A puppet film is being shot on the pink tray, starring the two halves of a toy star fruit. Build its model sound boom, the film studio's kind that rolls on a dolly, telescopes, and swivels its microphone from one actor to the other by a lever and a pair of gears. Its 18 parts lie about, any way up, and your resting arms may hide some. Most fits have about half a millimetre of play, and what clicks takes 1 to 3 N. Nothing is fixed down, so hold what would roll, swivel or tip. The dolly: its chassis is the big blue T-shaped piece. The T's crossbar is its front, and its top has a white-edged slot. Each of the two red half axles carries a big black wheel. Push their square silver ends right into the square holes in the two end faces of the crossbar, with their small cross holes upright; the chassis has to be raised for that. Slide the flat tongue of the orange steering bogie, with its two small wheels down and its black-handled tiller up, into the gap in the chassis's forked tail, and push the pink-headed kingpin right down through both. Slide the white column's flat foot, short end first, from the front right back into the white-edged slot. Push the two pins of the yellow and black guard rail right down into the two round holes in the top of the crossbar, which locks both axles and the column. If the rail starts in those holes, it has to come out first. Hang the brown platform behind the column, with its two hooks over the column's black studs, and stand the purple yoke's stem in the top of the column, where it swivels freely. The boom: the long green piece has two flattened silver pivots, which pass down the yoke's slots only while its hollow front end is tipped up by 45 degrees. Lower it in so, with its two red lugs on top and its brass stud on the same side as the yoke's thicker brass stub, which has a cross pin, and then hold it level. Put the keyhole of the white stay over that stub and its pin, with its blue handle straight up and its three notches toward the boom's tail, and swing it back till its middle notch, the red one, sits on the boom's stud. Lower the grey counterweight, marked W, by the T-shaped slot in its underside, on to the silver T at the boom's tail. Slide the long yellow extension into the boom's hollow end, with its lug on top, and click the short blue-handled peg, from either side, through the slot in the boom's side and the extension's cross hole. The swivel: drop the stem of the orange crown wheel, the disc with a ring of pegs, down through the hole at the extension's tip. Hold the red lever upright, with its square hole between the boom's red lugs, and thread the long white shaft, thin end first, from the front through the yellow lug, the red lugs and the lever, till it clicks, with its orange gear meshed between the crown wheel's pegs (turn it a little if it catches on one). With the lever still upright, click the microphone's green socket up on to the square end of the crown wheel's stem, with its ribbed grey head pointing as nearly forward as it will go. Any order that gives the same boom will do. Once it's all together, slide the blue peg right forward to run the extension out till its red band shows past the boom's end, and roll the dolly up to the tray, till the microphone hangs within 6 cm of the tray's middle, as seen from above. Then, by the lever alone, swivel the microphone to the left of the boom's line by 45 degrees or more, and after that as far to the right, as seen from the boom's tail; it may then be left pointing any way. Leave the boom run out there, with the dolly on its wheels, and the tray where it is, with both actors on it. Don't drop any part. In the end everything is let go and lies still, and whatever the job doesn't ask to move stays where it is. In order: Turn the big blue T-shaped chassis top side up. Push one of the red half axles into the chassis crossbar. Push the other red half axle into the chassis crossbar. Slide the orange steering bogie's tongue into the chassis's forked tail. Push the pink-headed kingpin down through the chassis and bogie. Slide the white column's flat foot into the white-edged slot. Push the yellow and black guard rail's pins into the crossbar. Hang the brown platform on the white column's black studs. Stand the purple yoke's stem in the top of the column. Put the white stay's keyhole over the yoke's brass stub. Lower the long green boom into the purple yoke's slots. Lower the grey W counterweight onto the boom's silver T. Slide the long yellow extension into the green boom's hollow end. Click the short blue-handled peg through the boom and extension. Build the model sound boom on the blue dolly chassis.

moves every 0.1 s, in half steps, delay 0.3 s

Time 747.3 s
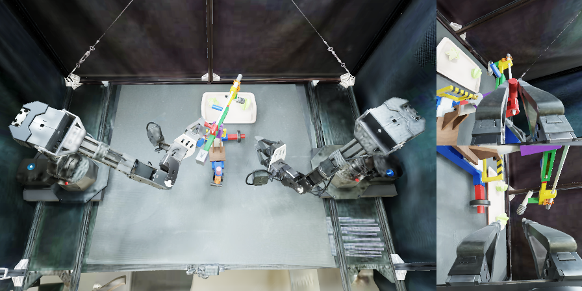C566 R531713354441524577500405530029 L487686358538507592531405495012

L496502509
L497504507
L496502509
L497504507
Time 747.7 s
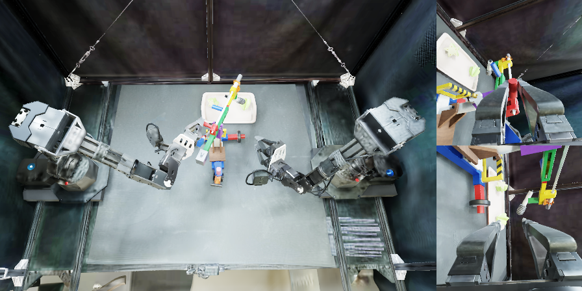C566 R531713354441524577500405530029 L487687358539507592527404496012

L495504507
L498504504
hold
hold
hold
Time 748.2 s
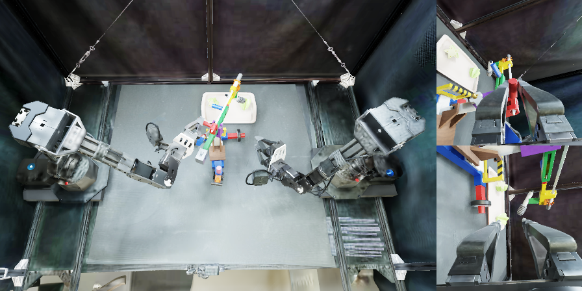C566 R531713354441524577500405530029 L486687359538507592527404496012

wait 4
L499502497500500500519
L500498500498500499519
L500500500498500499515
hold
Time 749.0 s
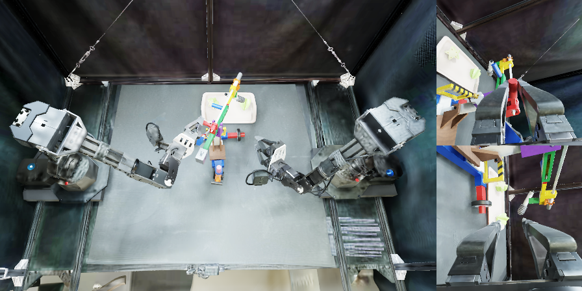C566 R531713354441524577500405530029 L486687359538506592528404495013

hold
hold
hold
L488494493
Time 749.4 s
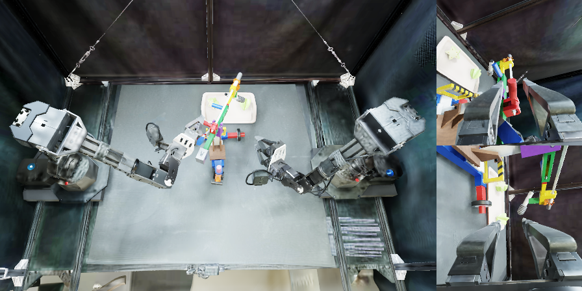C566 R531713354441524577500405530029 L486687359538507592528404496029

L477490483
L459486478
L451484472
L443482475
L439482480
L455488489
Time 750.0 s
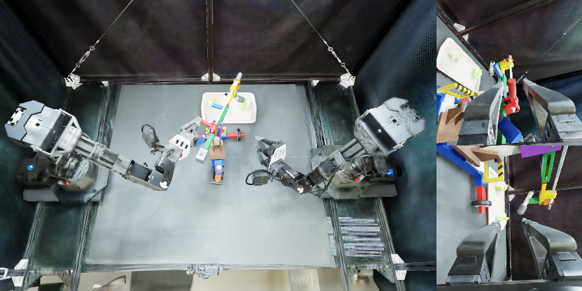C566 R531713354441524577500405530029 L482686357538507592528404496029

L457490494
L457490499
L460490498
L467492496
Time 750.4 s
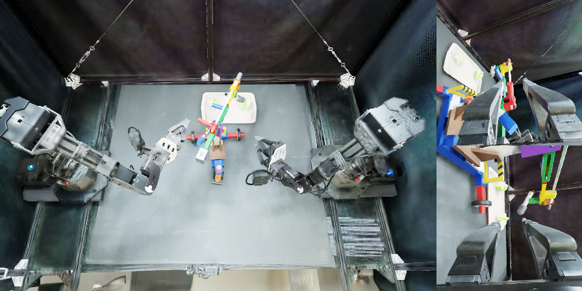C566 R531713354441524577500405530029 L474683354538507592528404496029

L470492498
L474496500
L478496499
L478498499
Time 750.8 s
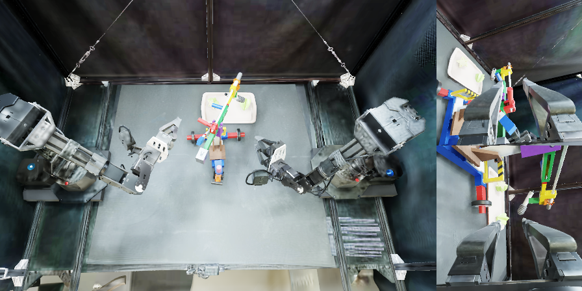C566 R531713354441524577500405530029 L468681353538507592527404496029

L480498500
L481498498
L486500498
L490502498
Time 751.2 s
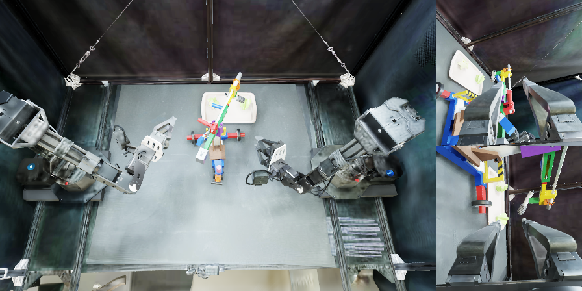C566 R531713354441524577500405530029 L465680353538507592527404496029

L494502498
L496502498
L496502500
L498504499
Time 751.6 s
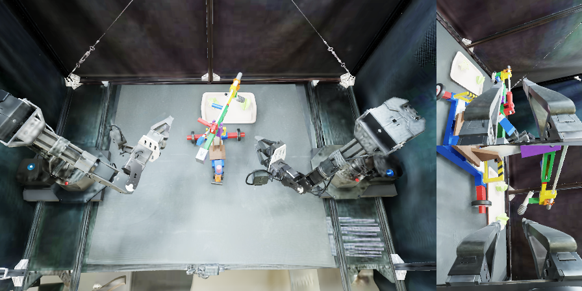C566 R531713354441524577500405530029 L463680353538507592527404496029

hold
hold
hold
hold
hold
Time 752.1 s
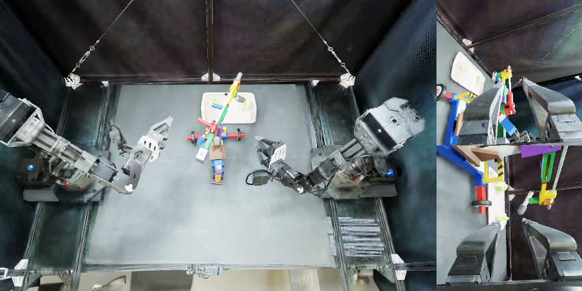C566 R531713354441524577500405530029 L463680353538507592527404496029

hold
hold
hold
hold
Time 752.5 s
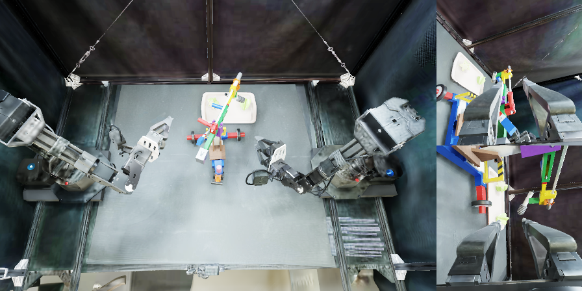C566 R531713354441524577500405530029 L463680353538507592527404496029

hold
hold
hold
hold
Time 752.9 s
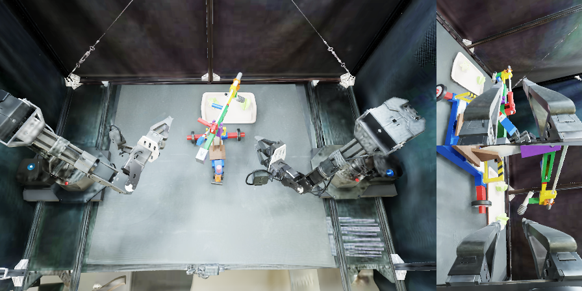C566 R531713354441524577500405530029 L463680353538507592528404496029

hold
